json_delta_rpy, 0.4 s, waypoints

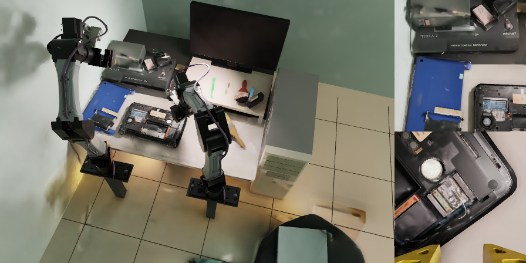R 264 -30 96, 9 23 -97, 76 -64 -8, 26. L 276 275 375, 62 -2 -78, 0 -100 2, 94. Camera -473 -274 1284, 49 12 -86, 23 -97 0

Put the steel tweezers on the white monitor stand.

{"right": {"position": {"x": 1.2, "y": -89.6, "z": -8.9}, "rotation": {"roll": -6.7, "pitch": 1.1, "yaw": -5.8}}, "left": {"rotation": {"roll": 0.1, "pitch": 0.0, "yaw": 0.1}}}
